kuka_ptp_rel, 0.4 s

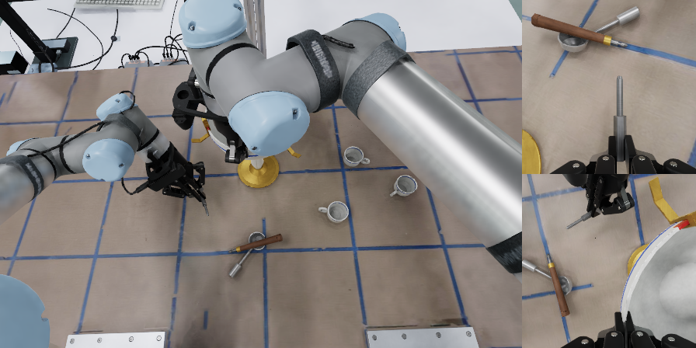R joints 119 -76 80 -95 -90 -51, 469 23 284, 0 0 -100, 98 -18 0, 4. L joints -86 -108 -109 -76 69 164, 455 164 80, -34 -40 -85, -43 87 -23, 11. Camera 170 -36 814, 42 4 -91, -3 -100 -5

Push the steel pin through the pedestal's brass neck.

R: GRIP(0.0)
L: PTP_REL {A1 -0.22, A2 -15.01, A3 18.34, A4 -19.89, A5 -15.86, A6 30.58}
L: GRIP(0.0)
